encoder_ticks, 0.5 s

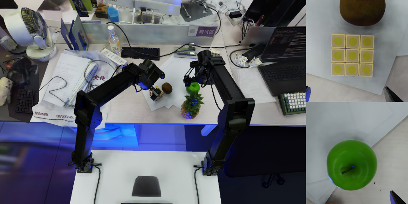R joints 6 107 94 -61 -1 0, 414 -252 116, 24 3 -97, 13 -99 0, 87. L joints -38 119 106 -54 3 10, 380 -6 101, 23 -27 -94, -75 -66 1, 76. Camera -111 -12 911, 46 -1 -89, 1 -100 2
2119,3264,3123,1348,2042,2043,87,1618,3401,3249,1435,2081,2164,76

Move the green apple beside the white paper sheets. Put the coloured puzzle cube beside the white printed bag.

2117,3325,3047,1488,2042,2042,88,1603,3504,3254,1539,2074,2147,74
